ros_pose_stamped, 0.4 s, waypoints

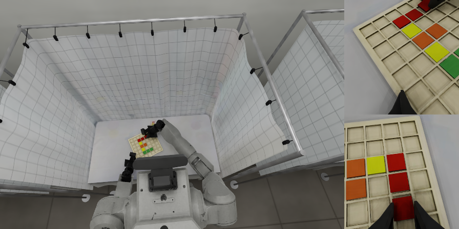R 516 147 22, -14 65 -75, 97 24 4, 24. L 358 239 19, 78 -13 -62, -24 -96 -11, 0. Camera 37 -30 1355, 44 -3 -90, -7 -100 0
right_pose: {position: {x: 0.5162, y: 0.1471, z: 0.0221}, orientation: {x: -0.570, y: -0.742, z: -0.231, w: 0.269}}
right_gripper: {position: 0.0238}
left_pose: {position: {x: 0.3583, y: 0.2389, z: 0.0186}, orientation: {x: 0.889, y: -0.135, z: 0.437, w: 0.005}}
left_gripper: {position: 0.0000}

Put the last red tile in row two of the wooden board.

right_pose: {position: {x: 0.5128, y: 0.1505, z: 0.0203}, orientation: {x: -0.571, y: -0.742, z: -0.226, w: 0.270}}
right_gripper: {position: 0.0139}
left_pose: {position: {x: 0.3575, y: 0.2388, z: 0.0186}, orientation: {x: 0.891, y: -0.129, z: 0.435, w: 0.008}}
